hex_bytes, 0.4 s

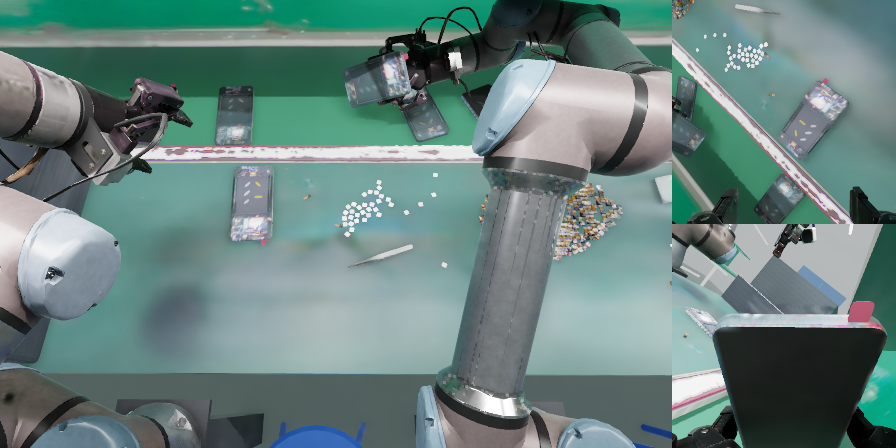R 76 653 635, -96 13 -23, -26 -65 71, 87. L -249 476 347, 26 88 40, -71 46 -53, 87. Camera 780, -1 91 42, 100 1 0

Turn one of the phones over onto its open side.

8177EA7CF7A087584634980D7F682C82480D7C7014
